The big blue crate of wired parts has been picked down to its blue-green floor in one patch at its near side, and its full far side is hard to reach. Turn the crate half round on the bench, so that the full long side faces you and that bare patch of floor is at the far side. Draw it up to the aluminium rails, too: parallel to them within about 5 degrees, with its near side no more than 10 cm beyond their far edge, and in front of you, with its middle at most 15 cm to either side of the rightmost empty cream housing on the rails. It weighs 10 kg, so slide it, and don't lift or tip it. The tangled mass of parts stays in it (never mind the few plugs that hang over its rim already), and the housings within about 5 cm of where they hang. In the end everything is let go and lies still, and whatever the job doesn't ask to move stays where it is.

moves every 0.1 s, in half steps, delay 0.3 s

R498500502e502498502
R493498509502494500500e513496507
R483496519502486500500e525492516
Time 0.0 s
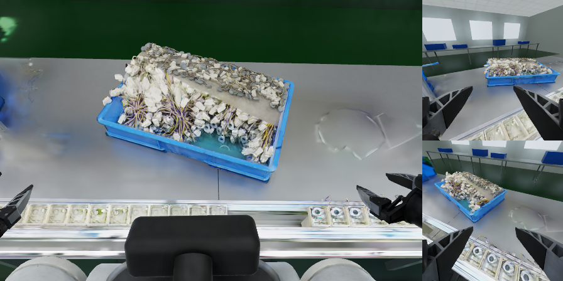C557 R598647319469558575591497541080e590638204 L399646316536529588592502462080e425649201

R478496528502478500500e540486527
R468494536502472500500e549480537
R463494543502468500500e557474546
R455496547504462498500e562466556
R451498548504458498500e565460566
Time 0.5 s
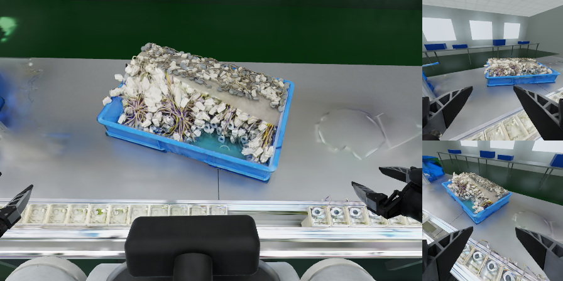C557 R594646324459557571585496552080e597635210 L399646316536529588592502462080e425649201

R445500548500456498500e565452576
R443502548498454496500e564446588
R439506546500452494500e557440596
R441508544500452494500e549434603
R443514540495452492500e540426611
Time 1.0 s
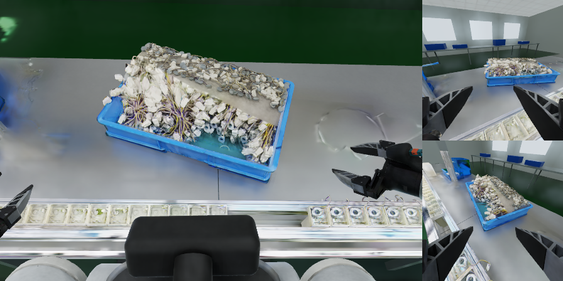C557 R583646334438556555564495577080e609627223 L399646316536529588592502462080e425649201

R447518538495452488500e528422618
R450518536495454484500e515420621
R456518535495456482500e500418620
R460526531495456482500e484418621
R466528528495458480500e472418618
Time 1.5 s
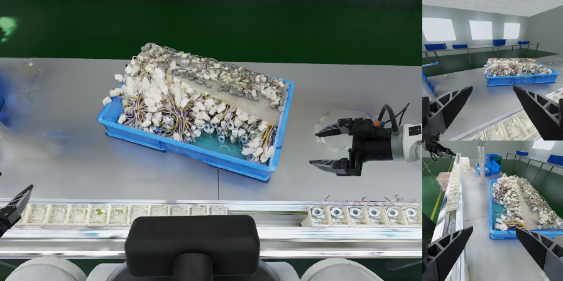C557 R568650345424561522523494597080e619608252 L399646316536529588592502462080e425649201

R477508538500460476500e458418611
R479504540502460476500e445422606
R484512535502462474500e437428597
R489506537504464474500e430436587
R489496539504466476500e425442577
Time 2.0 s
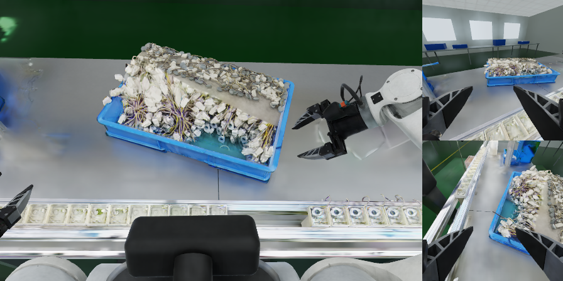C557 R561656352432573493486496599080e612589279 L399646316536529588592502462080e425649201

R491492539506470475500e423448568
R489490537506470475500e424454557
R488486535506472477500e427462547
R488486533509476479500e433468539
R492488527507480481500e442474530
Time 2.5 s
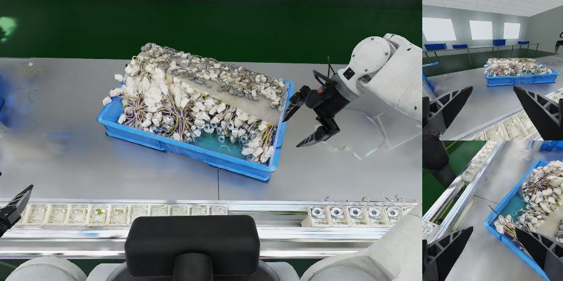C557 R560656360450585481460497592080e597577296 L399646316536529588592502462080e425649201

R490484525505482486500e452482523
R491488519503486490500e463488517
R495494510504492494500e477492510
R498500504e490496503
hold
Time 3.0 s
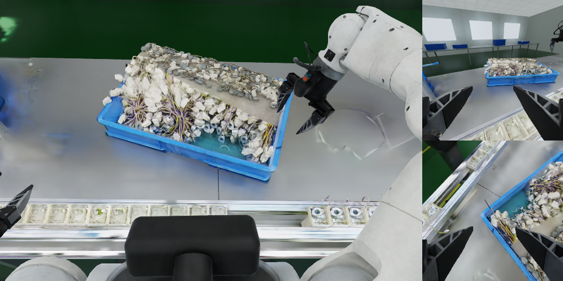C557 R558652367467592478443500582080e583570304 L399646316536529588592502462080e425649201

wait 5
L500498502e500502502
L503494512504500498500e498504506
L506488524508498493500e495508510
L509484535509498491500e491514517
L511478545511500489500e488518525
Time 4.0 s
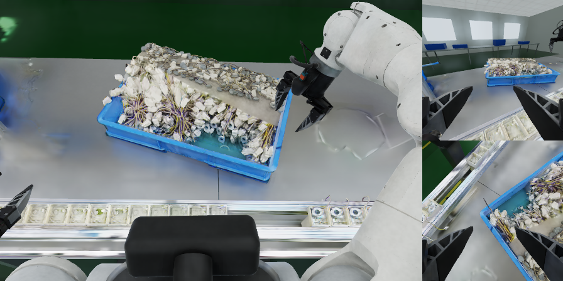C557 R557652368470593478442500581080e581569305 L399646317536529589592502462080e425649202

L516470557515500485500e484522531
L517466565517498481500e485524537
L521464569517498479500e483526541
L525460574517498479500e481526547
L530458578514500477500e480526554
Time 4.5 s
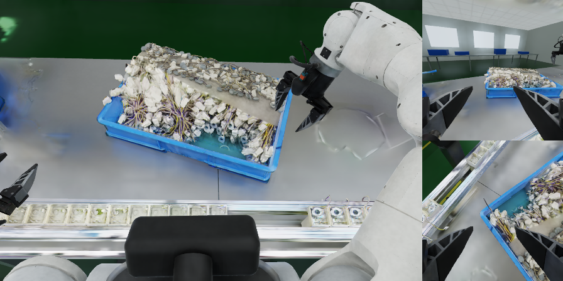C557 R557652368470593478441500581080e581569305 L401640328537516592593496464080e422653207

L536456580512502473500e476524560
L540454583510502473500e476522564
L548456583506502474500e475520568
L554458582502504476500e475516572
L562462580498506478500e473510576
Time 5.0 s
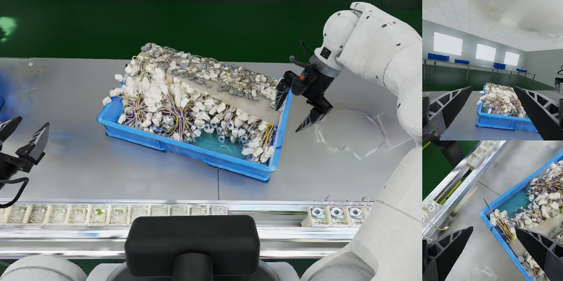C557 R557652368470593478441500581080e581569305 L407629347536496593591480464080e417659220

L568466577496508478500e471504578
L575474575491508483500e473500578
L581482570485508487500e474494580
L585486562483510491500e471488578
L586498554480510495500e473482576
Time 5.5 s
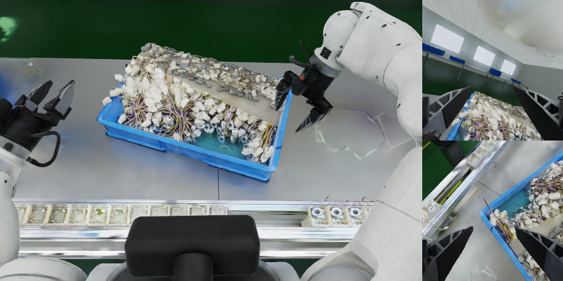C557 R557652368470593478441500581080e581569305 L423620370537490593583459463080e409661240

L583508546478508502500e473476572
L581516536476508508500e473470570
L572526527473506514500e475466566
L562534520471504518500e474462562
L549540513471502522500e476458558
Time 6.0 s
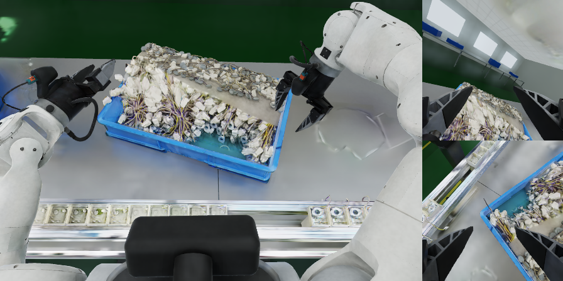C557 R557652368470593478441500581080e581569305 L444622383542508590579449467080e403656259

L534546506474500528500e477456550
L518548499474498530500e477454544
L502550494474496532500e479452540
L485548491476494534500e480452533
L473546488476492536500e480452529
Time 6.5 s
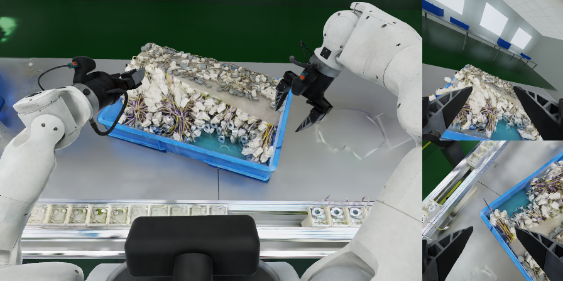C557 R557652368470593478441500581080e581569305 L454634385537540584589459480080e397646272

L461542485478490536500e482452525
L453534483480490535500e483454519
L445528482482490535500e485458515
L441520482484490533500e487460511
L438516480484490531500e486464507
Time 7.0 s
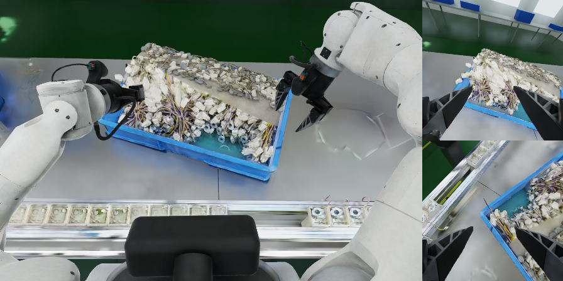C557 R557652368470593478441500581080e581569305 L448646382516564575598483493080e392635279

L441512482486490527500e488466505
L445506484490490525500e490470503
L449502484492492523500e492476501
L457500485491494519500e494480498
L465500488493494515500e494484500
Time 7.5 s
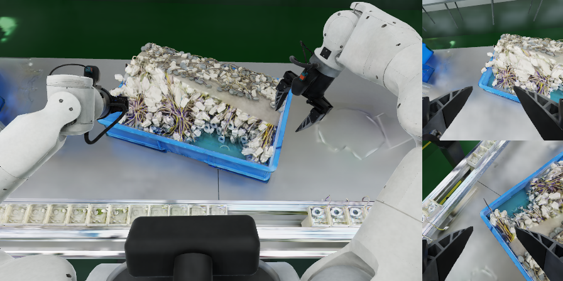C557 R557652368470593478441500581080e581569305 L431651376488575564599512504080e389626281

L473498492497496510500e496488498
L484498495498498506500e498494498
L494500498e500496500
hold
hold
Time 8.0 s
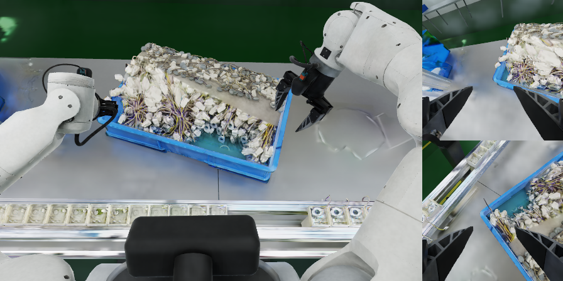C557 R557652368470593478441500581080e581569305 L423652373477577560597523507080e387622281

hold
hold
R500508496502496498460 L500508500502500500460
R500516494504492498460 L500520500502500500460
R497544484510476493466 L502564496506502504460
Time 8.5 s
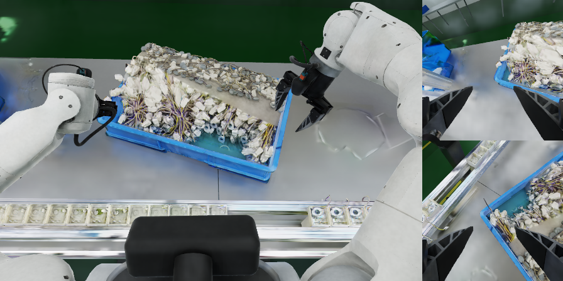C557 R557652368470593478441500581080e581569305 L423652373476577560597524507080e387622281

R496568476517460487484 L502598494510504505460e488504467
R491582465515450485494 L505634488506504504465e492510470
R491586465515444485500 L500640494508504505483
R492584468513446487500 L502638500504502506500
R492578468509452491500 L504628504502502506500
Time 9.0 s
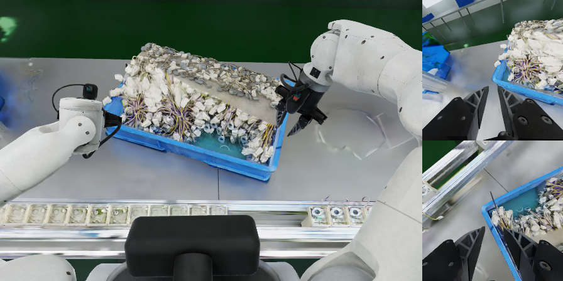C557 R557663365481597483425497566033e580568305 L423664374476571567596525508009e386624277

R492552478506470496500 L504584506
R497530484502486498500 L500552500498500500500
R498512496502494500500 L500518504
R498504498 L502510498
hold
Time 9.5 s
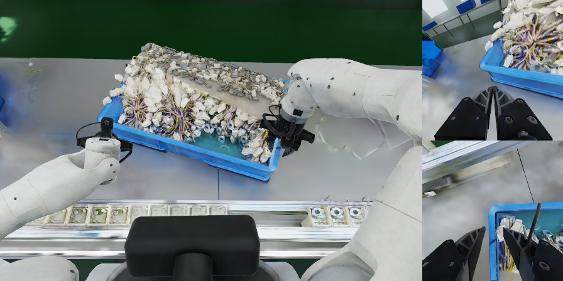C557 R556681359497599488405500531033e580569306 L423691376474566571595529508000e388631275

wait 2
R500508502 L500504504
R500516500 L501506508
R500532496 L501512520
R500546496502500502500 L502514530
R500554494 L502516532
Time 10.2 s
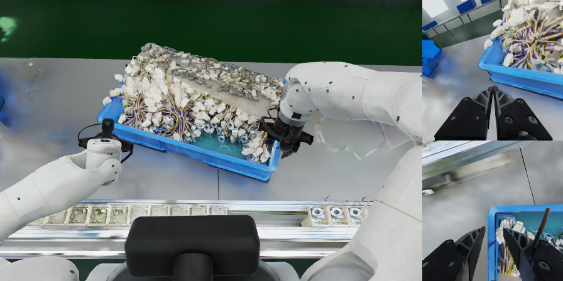C557 R555683358497599489404500530033e581571307 L423693377474566571596528508000e390633277

R499554490 L502514532
R497544492498500500481 L502512526
R500532496498502498481 L499508520
R500520500500500500489 L499506512
R498512500 L501502508
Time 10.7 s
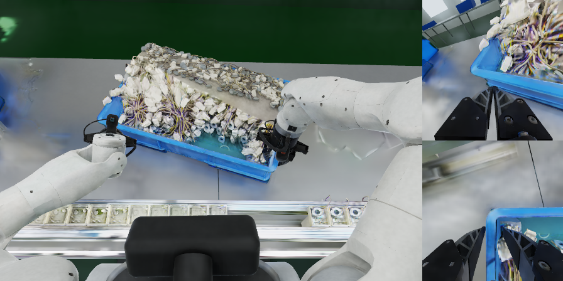C557 R555695357496599490404499529025e581576309 L424697384475566571596528508000e393636280

R500504500 L500500504
hold
hold
hold
R497500490
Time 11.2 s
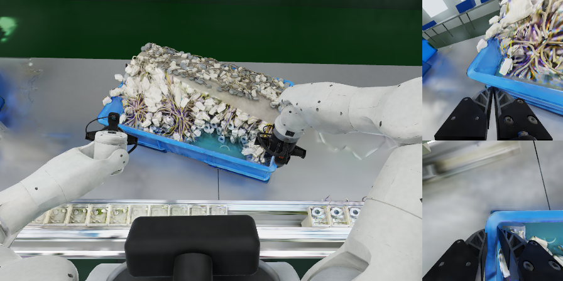C557 R555697357496599490404499529014e581578310 L424698386474566571596528508000e394636282

R495500482 L498498502
R494500476 L498498504
R496500478 L500498504
R496500478 L500498506502500502500
R507502481 L505494508
R519506483 L509492507
R519506483498502498500 L511490509
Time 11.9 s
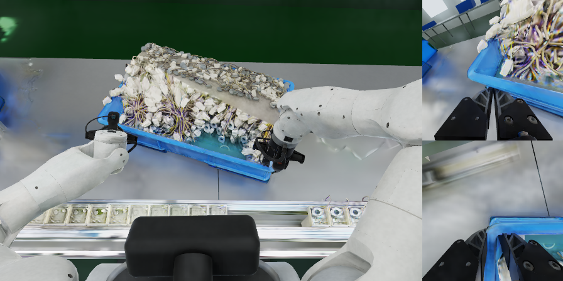C557 R553698352495599490404499529014e583577309 L424697387474565571595529508000e394636282

R515506481 L511490509
R518508477494504498500 L515490517500502500500
R522510470492504499500 L524488526502504500500
R526510468490506499500 L537484540504506498500e520506525
R530510464490506497500 L541484543506508496500
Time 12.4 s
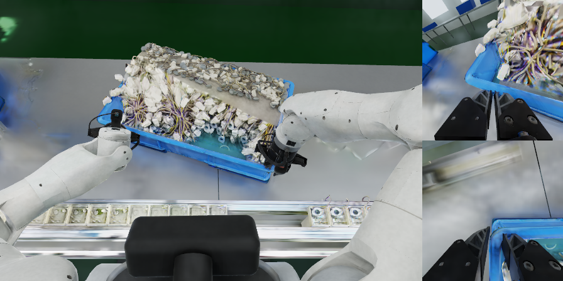C557 R554698351495600492405497530015e584577307 L426697388473565571595530508000e396637284

R529512460488506497507 L561476568510510493500e535510542
R531512460488504495500 L565476566510512493500e533508540
R542514445482508495500e513502491 L562478560510512493500
R544514447483506493500e514502493 L590468588513516489500e546510553
R540514447484506495500 L566472556509512491500
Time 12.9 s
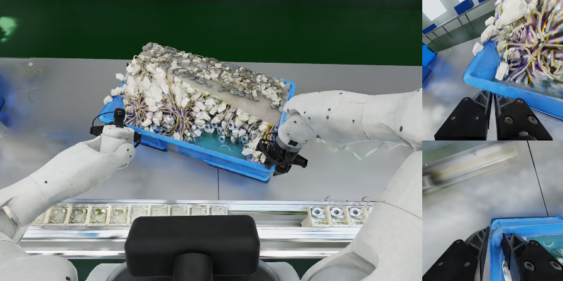C557 R554697351491599491406494535017e586577307 L424698388471566569594534507000e397638286

R563522419475508492500e519502487 L607462597515520487500e552508558
R500500500500500500500 L500500500500500500500
R500500500500500500500 L500500500500500500500
R500504506 L487500489
R502502506 L487502489
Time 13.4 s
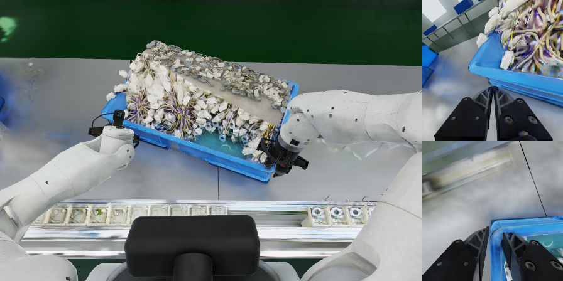C557 R554697350488599490408493539017e587577306 L425700390471566569593536504000e397638286

R502502504
hold
hold
hold
hold
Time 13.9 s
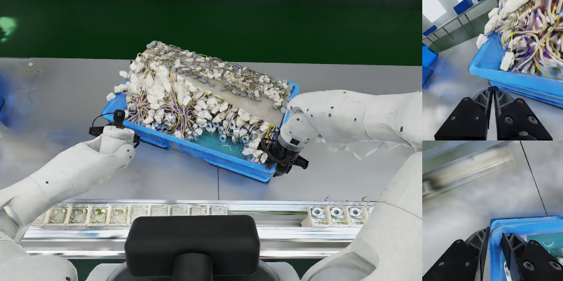C557 R554697350489599489408494538015e586577307 L424700389471566569593537505000e398638286

R496500498 L506492506
R492502499500498498500 L515482513502500498500
R494502500 L515484515
R502504494498498498500 L511488513504502496500
R513506487 L511490509
R515506485498498498500 L511488511504502496500
R515508483 L513488513
R519508479496500496500 L519490519504504496500
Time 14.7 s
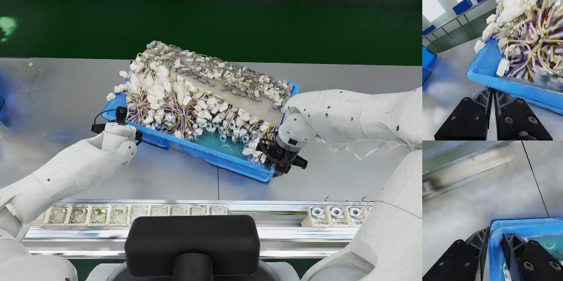C557 R554698350490599488407495537015e585577307 L427697391472566570594535504000e398638287

R524510474492502495500 L526490524504504496500
R526510470490502495500 L532488530506506496500
R530510468490502495500 L545480545510510493500e520502523
R534512466490502495500 L545482543507508491500
R541512455486504495500e512502493 L571474567513514489500e531504536
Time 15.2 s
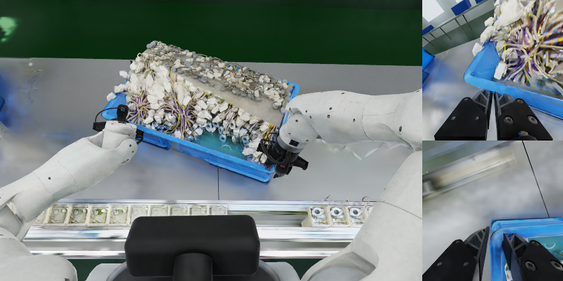C557 R554698349489599488408494538018e586577307 L429697393474566570594534503000e399638288

R537510455486504495500 L571472563513514489500e528502534
R535512459485502493500 L562476554511512489500
R544514441481506493500e512504493 L553476536509510491500
R536514441482504495500 L549480535508510493500
R533516450484502495500 L542478531508508493500
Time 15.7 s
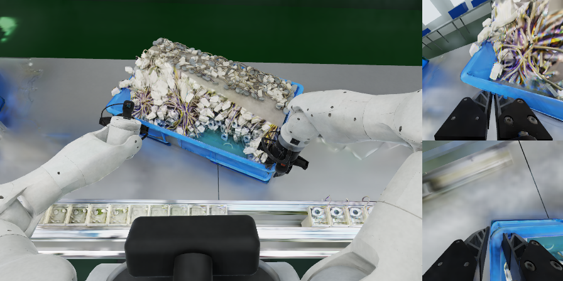C557 R554698350488599488409494540017e586577307 L433698399478565572595532499000e402639291

R537516431480504495500e515506491 L544480531506508496500
R534514435482504495500 L550480533508510495500
R532516442482502495500 L555476536508510493500e519498521
R535520425478504496500e514506493 L568474551510514493500e532498532
R533516433480504495500 L574472553512514493500e532498532
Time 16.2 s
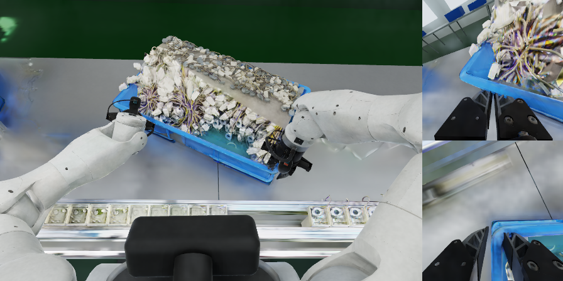C557 R556697349486598486411494545017e587577306 L437698402481565574595532496000e405639294

R546522409474504494500e519506489 L602466579513520489500e550498549
R538520417478502496500e519506489 L576472551509514491500
R537518423478504498500 L623458590515522487500e560498556
R551526396470502494500e521506486 L586468554509514489500
R546524415475500494500e517508491 L630454585515522485500e560496556
